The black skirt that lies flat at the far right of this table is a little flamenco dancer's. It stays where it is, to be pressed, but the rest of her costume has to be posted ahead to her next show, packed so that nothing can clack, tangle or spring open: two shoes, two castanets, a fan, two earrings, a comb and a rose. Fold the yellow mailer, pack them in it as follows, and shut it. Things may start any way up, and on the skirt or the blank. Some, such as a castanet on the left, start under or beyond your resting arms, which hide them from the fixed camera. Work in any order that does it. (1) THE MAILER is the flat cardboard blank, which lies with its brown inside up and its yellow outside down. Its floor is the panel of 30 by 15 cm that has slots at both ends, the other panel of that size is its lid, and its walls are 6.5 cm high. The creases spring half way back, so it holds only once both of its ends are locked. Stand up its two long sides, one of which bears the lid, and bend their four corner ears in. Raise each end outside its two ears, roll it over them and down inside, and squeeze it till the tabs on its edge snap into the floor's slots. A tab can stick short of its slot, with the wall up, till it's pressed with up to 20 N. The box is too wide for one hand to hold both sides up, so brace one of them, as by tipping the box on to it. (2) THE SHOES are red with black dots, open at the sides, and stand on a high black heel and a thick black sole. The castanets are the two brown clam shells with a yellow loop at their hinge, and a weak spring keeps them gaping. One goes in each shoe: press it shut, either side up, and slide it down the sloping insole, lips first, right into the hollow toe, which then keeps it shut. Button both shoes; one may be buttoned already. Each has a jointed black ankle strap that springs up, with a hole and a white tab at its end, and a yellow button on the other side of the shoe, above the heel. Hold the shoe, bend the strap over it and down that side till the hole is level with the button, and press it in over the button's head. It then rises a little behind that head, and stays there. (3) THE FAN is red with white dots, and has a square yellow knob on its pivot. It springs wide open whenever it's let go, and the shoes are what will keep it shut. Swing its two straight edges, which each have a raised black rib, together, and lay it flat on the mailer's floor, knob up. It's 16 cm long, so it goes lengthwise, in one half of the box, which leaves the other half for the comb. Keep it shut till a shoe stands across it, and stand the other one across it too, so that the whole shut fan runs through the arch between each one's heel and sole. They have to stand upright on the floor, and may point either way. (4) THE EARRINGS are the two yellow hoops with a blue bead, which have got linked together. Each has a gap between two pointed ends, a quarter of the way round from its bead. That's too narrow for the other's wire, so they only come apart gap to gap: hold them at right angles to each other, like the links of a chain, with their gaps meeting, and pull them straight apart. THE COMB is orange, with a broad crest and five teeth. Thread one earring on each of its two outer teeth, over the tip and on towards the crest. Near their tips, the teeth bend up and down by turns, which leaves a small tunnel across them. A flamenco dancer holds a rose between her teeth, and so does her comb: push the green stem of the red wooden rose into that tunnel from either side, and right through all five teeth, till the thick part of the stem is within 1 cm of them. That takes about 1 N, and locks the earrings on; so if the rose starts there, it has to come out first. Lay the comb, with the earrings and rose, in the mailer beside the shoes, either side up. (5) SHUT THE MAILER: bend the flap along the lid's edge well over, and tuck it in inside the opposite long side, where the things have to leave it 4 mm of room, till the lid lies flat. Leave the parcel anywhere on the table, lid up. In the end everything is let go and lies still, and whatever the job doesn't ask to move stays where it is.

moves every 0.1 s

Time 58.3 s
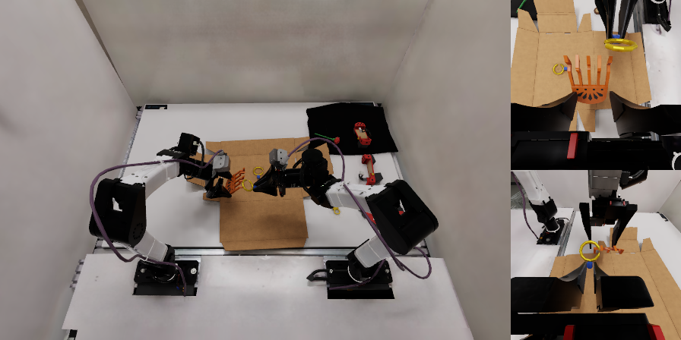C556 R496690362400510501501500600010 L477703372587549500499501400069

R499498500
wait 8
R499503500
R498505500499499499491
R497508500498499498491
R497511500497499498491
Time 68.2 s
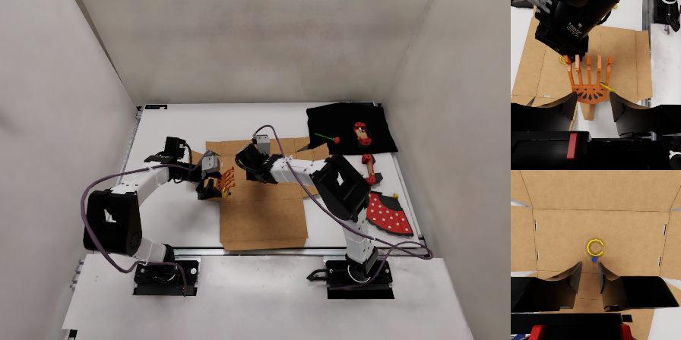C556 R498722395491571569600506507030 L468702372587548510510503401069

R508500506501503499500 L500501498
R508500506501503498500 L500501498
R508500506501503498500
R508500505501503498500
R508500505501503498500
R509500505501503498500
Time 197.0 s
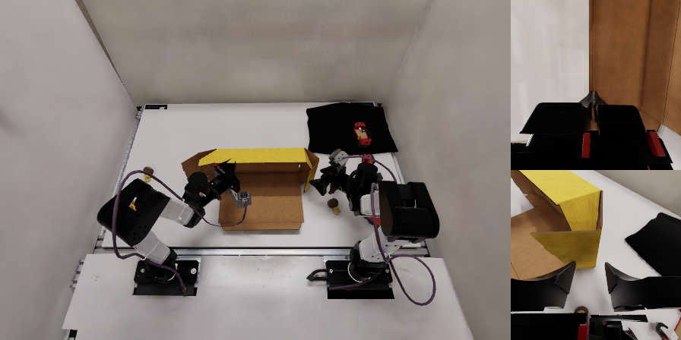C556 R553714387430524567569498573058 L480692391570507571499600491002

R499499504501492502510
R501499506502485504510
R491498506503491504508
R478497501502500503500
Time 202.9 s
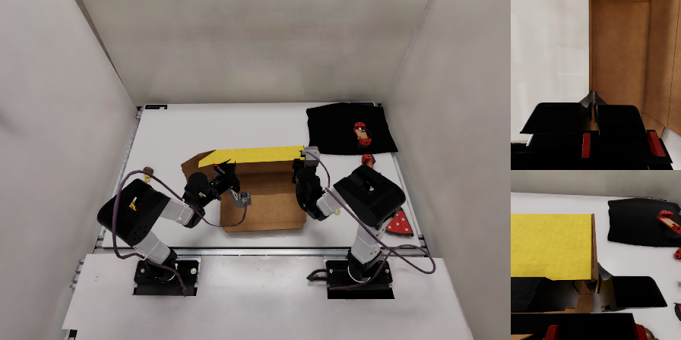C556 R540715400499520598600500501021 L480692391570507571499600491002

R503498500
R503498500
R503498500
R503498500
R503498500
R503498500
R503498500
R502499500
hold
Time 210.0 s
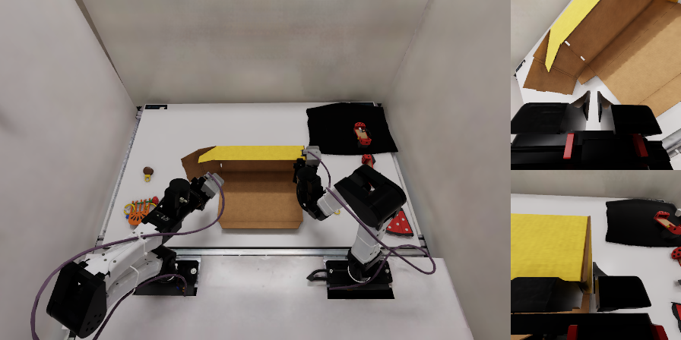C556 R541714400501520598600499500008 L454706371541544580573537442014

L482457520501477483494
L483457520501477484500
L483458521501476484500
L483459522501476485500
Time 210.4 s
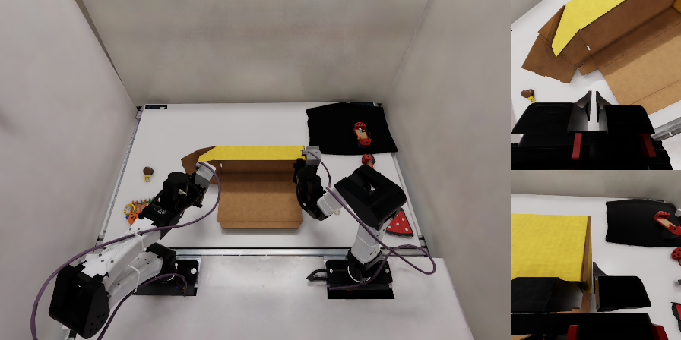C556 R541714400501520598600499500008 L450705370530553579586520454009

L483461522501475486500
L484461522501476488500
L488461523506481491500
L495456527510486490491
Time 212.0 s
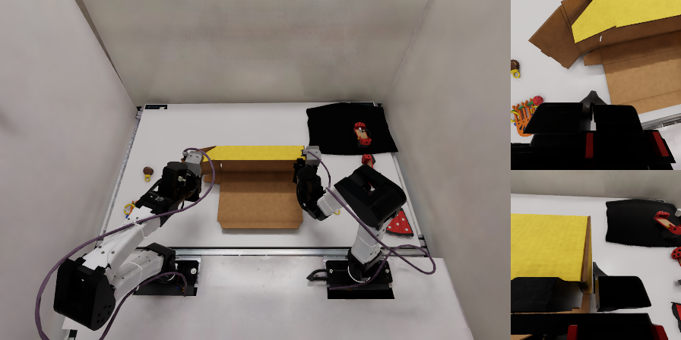C556 R541714400501520598600499500008 L447705370519564574597500475000

L502455530520498498500
L502455530520498498500
L500500500500500500500
hold
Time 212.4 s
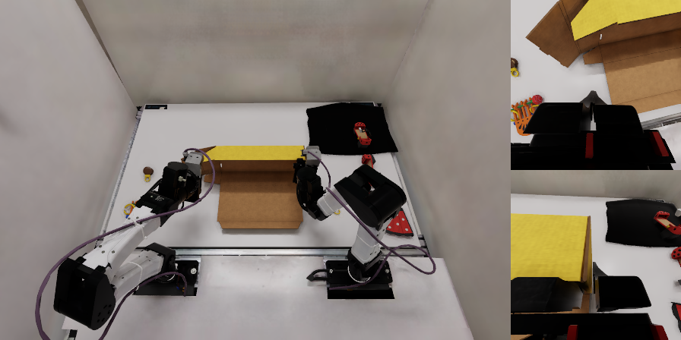C556 R541714400501520598600499500008 L446706368519567572597499475000

L500497503
L501488512508500500500
L502480520512500499500
L503477523514500499500
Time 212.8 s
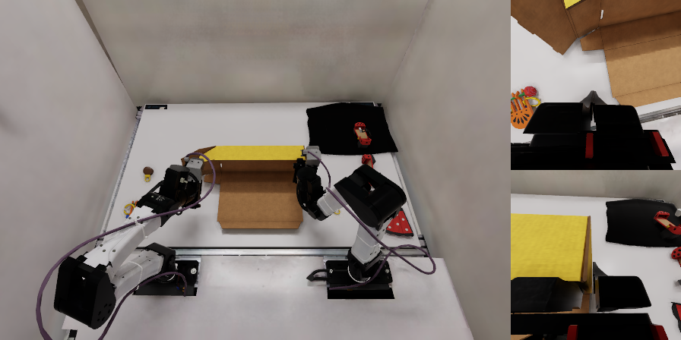C556 R541714400501520598600499500008 L446710364518574565597498475000

L502476524515499499500
L503476525515500499500
L502476525515499499500
L503465532519499499500
L505455539523499498500
L505445546527499498500
L506435552531498497500
L507436551531499497500
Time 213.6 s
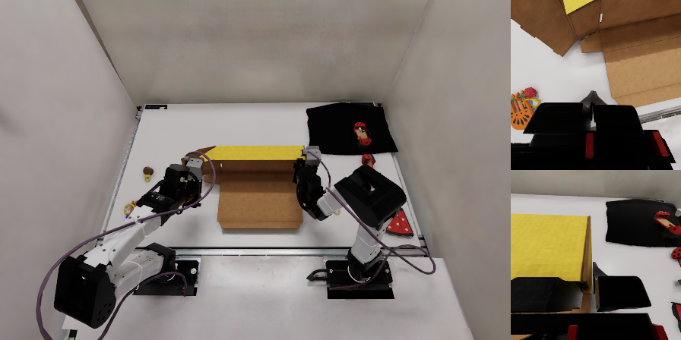C556 R541714400501520598600499500008 L446709365519572567597497475000

L506439548529499498500
L505436549530498498500
L504440546528498499500
L504441544528498499500
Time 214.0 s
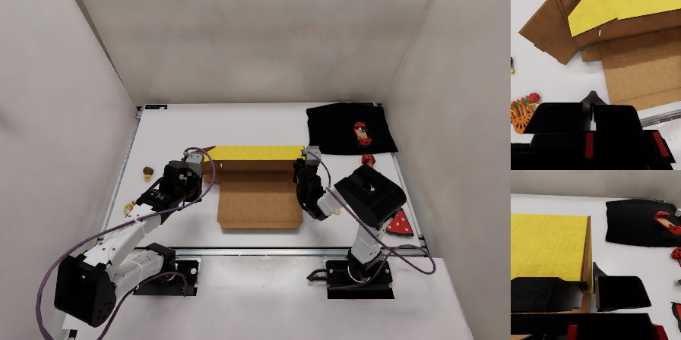C556 R541714400501520598600500500008 L447705369520568571597497476000

L504435547530498498500
L503438544529498499500
L503439542528499499500
L504433546530498499500
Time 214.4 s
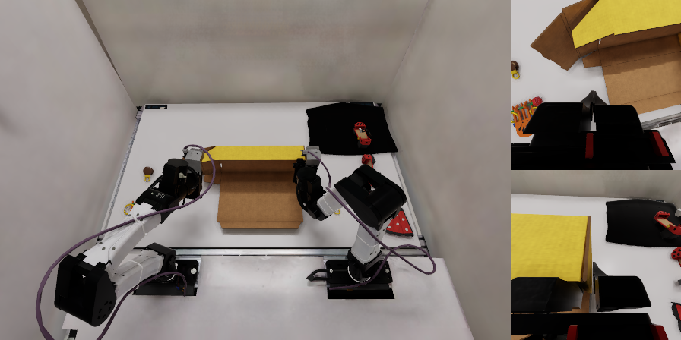C556 R541714400501520598600500500008 L448703371520564574597498476000

L503436543529498499500
L503437542528498498500
L503431545530498498500
L503434542529498498500
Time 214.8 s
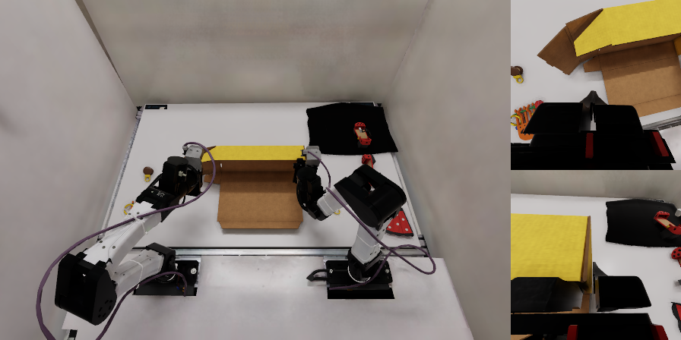C556 R541714400501520598600500500008 L448700374520561577597499476000

L503436540528499498500
L502440536526498499500
L501443533525498499500
L501444533524498499500
L501444533524498499500
L501444532524498499500
L501445532524498499500
L501445532524498499500
L501445532524498499500
L501445532524498499500
L500445532524498499500
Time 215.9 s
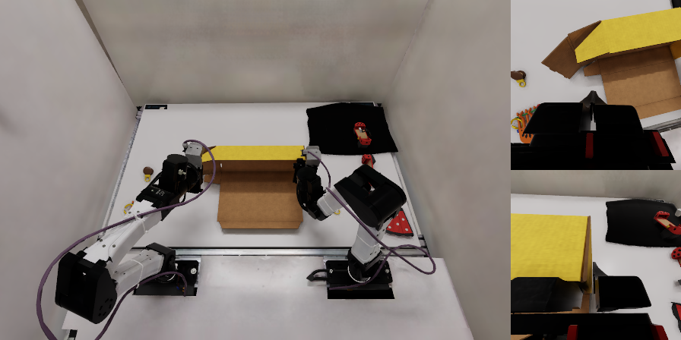C556 R541714400500520598600499500008 L449698376520559579597499476000

L500445532524498499500
L501448530523498498500
L502454527521498498500
L502456525520498498500
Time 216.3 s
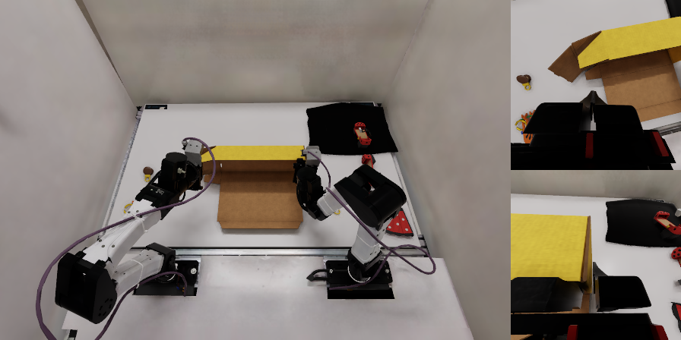C556 R541714400500520598600500500008 L448696377520556581597501476000

L502457525520498498500
L501457525519498498500
L502457524519499498500
L502458524519499497500
L502458524519499497500
L503458524519499497500
L503458523519499497500
L503458523519499497500
L503458523519499497500
L503458523519499497500
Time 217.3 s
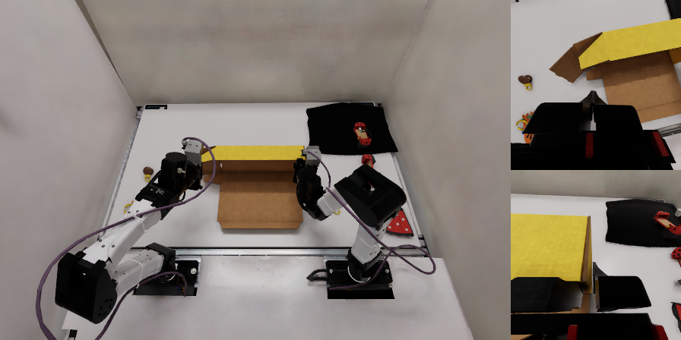C556 R541714400500520598600500500008 L448695378519555581597502476000

L503458523519499497500
L503459522518499497500
L503463520516499497500
L503471516513499497500
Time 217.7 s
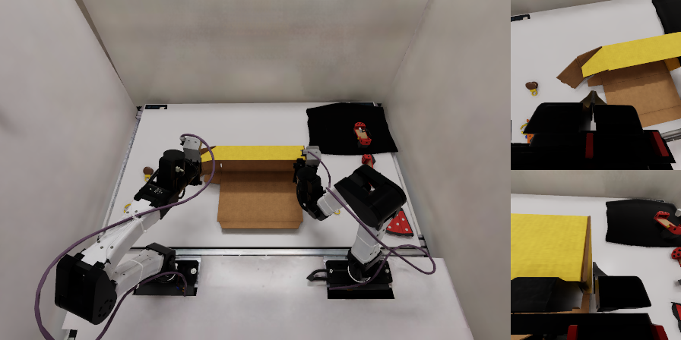C556 R541714400500520598600500500008 L448690380519549585597503477000

L503479512510500498500
L502482511509500498500
L503482510508500498500
L503483510508500497500
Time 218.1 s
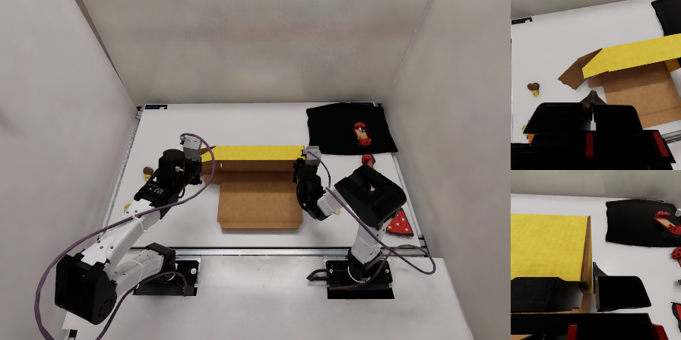C556 R541714400500520598600499500008 L448689381519548586597504477000

L503483510508500497500
L503483510508500497500
L503483510508500497500
L503483510508500497500
L503483510508500497500
L503484509508500497500
L502487508506500498500
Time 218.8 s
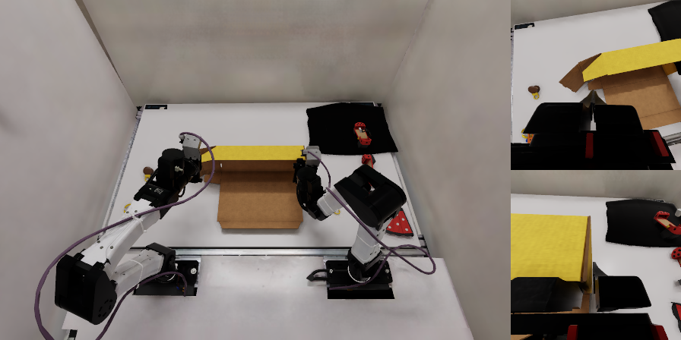C556 R541714400500520598600499500008 L449687382519544588597503477000

L501490506505500498500
L501493504503500499500
L500495503
L500496502
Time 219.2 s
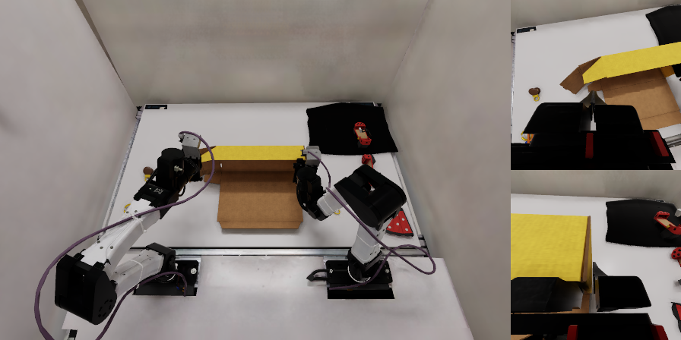C556 R541714400500520598600499500008 L449686383520542588597503477000

L500496502
L500496502
L500496502
L500496502
L500496502
L500497502
L500498501
hold
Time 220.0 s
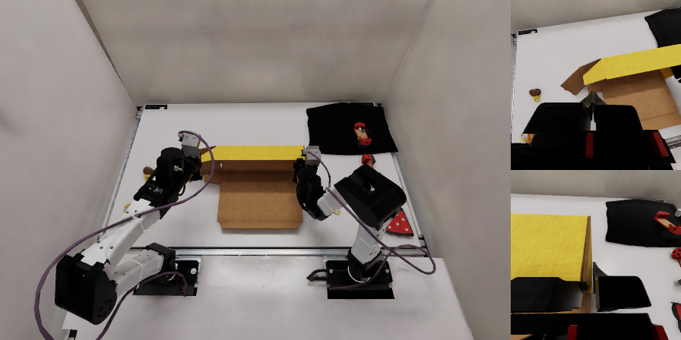C556 R541714400500520598600499500008 L449685383520541589597503477000

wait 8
L499505496497500500500
L499508493495500500500
L499511490494500500500
L498512491494499501500
L498514490493499501500
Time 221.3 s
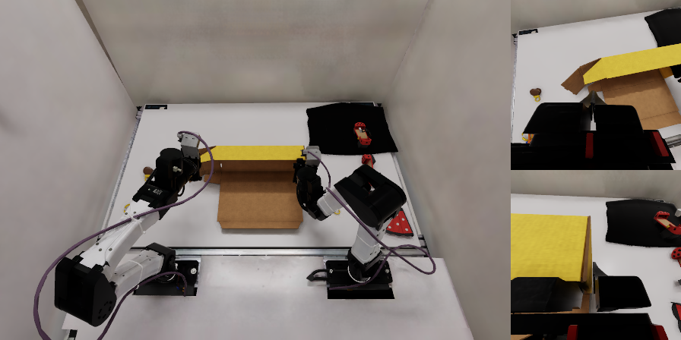C556 R541714400500520598600499500008 L449685383520541589597503477000

L499516489492499501500
L499518487490500501500
L500518486490500500500
L500518487491500500500
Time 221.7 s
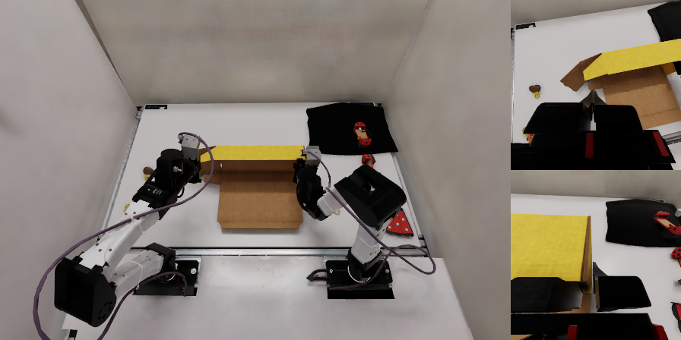C556 R541714400500520598600499500008 L448687381519545587597503477000

L500514489492500500500
L500512491493500500500
L501512492494500500500
L501510493495500500500
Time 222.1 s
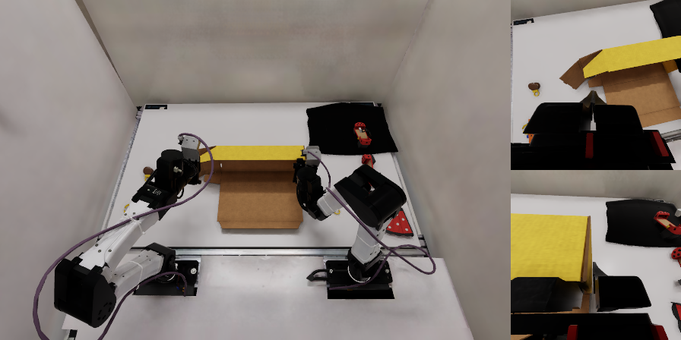C556 R541714400500520598600499500008 L448688380519547586597503477000

L501509493495500500500
L501509493495500500500
L501510493495500500500
L501509494495500500500
L501509494495500500500
L501509494495500500500
L501509494495500500500
L501509494496500500500
L502508495496500500500
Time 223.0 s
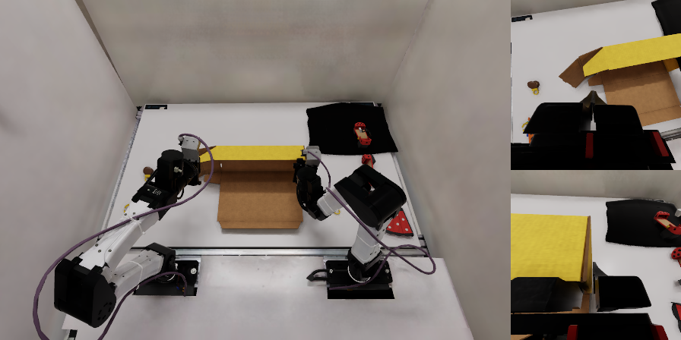C556 R541714400500520598600499500008 L448689379518548586597503478000

L501506496
L501505497
L501504497
L501504498
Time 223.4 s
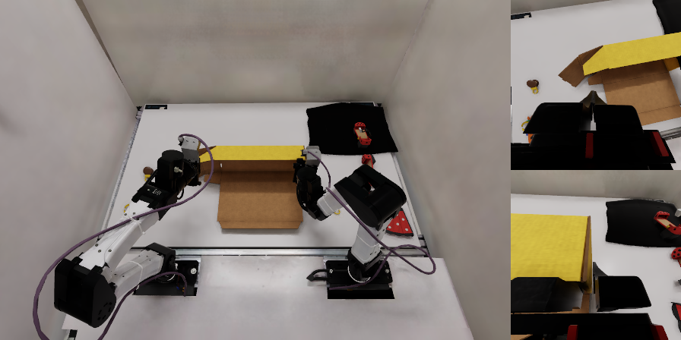C556 R541714400500520598600499500008 L448689379518549585597502478000

L501503498
L501503498
L501503498
L501503498
L501503498
L501503498
L501503498
L501503498
L501503498
L501502499
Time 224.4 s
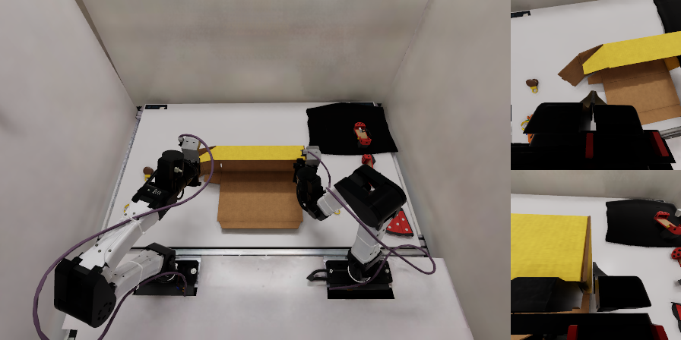C556 R541714400500520598600499500008 L448690379518550585598502478000

L501502499
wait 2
L505493512
L509485524
L509486534
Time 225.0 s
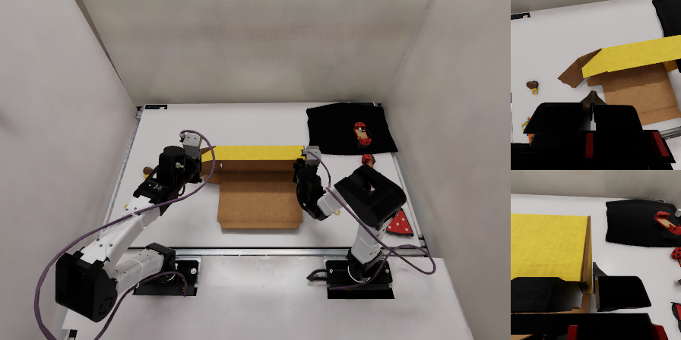C556 R541714400500520598600499500008 L449688382518551584597502478000

L506492536
L501500533
L499499535503500499500
L500502528505500499500
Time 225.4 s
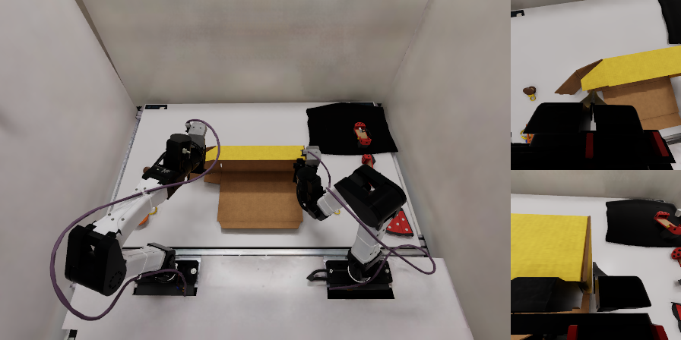C556 R541714400500520598600499500008 L451690390517555582598501478000

L502509518506501499500
L504516509506501499500
L503526503504501500500
L506528500
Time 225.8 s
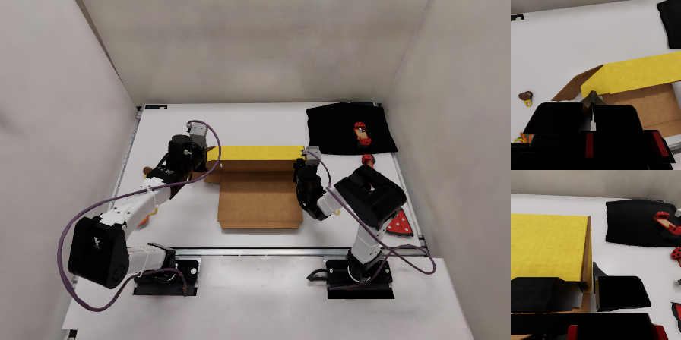C556 R541714400500520598600499500008 L451693393518552584598501479000

L510522501
L513516502
L513515501
L512517500
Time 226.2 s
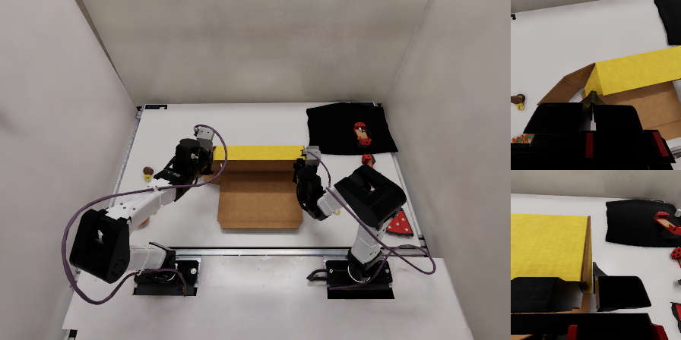C556 R541714400500520598600499500008 L456697393520551584597501476000

L511518499
L496525495
L480531490501499500500
L471534487
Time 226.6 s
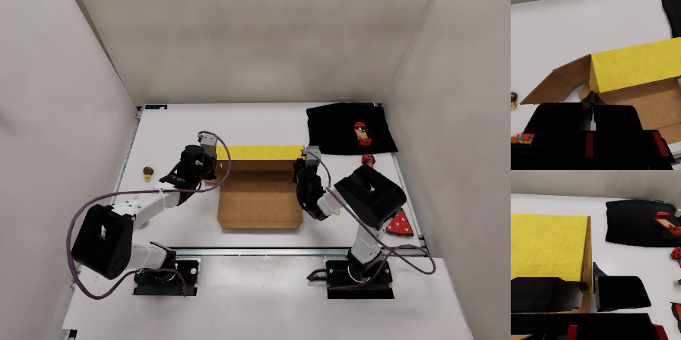C556 R541714400500520598600499500008 L457702392519552583597502476000

L466530487
L469520489505501499500
L473516491506502499500
L477522496504502500500
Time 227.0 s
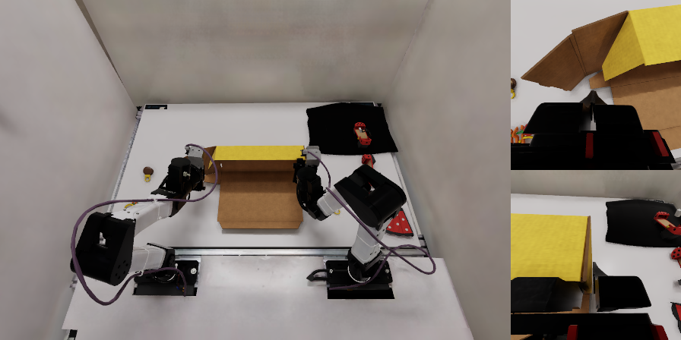C556 R541714400500520598600499500008 L446713387517554582598500480000

L481528503503503501500
L485535510502503501500
L487541512500503502500
L497527512502503501500
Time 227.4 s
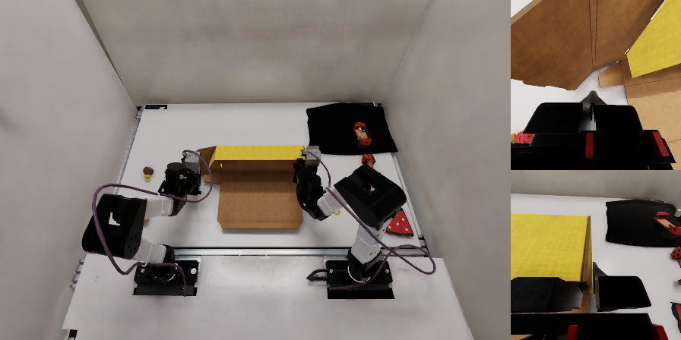C556 R541714400500520598600499500008 L440724388516557580598500480000

L504510513505503501500
L509498513508503500500
L511496513507503500500
L519495509505502501500
